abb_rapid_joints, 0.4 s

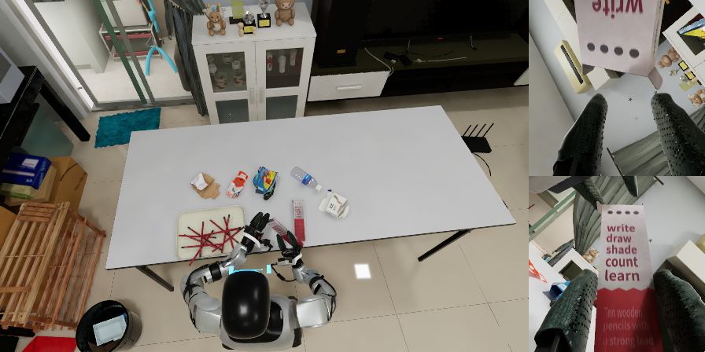R joints -16 -23 42 45 -41 -45 -68, 306 -101 115, 77 39 50, -6 -74 67, 42. L joints -43 40 -69 -12 95 33 -20, 358 -21 194, 83 -54 15, 48 54 -69, 33. Camera -101 -13 1185, 54 -2 -84, -3 -100 0
T_ROB_R: MoveAbsJ [-16.1,-23.0,42.5,44.7,-40.9,-44.8,-68.1], vmax, fine, tool0;
T_ROB_R: g_MoveTo 41.7;
T_ROB_L: MoveAbsJ [-43.3,39.6,-68.9,-12.1,95.0,33.2,-20.2], vmax, fine, tool0;
T_ROB_L: g_MoveTo 33.3;

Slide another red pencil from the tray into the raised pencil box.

T_ROB_R: MoveAbsJ [-16.1,-23.0,42.5,44.7,-41.0,-44.8,-68.1], vmax, fine, tool0;
T_ROB_R: g_MoveTo 0.0;
T_ROB_L: MoveAbsJ [-42.5,42.3,-69.4,-15.5,94.7,33.3,-20.6], vmax, fine, tool0;
T_ROB_L: g_MoveTo 33.7;
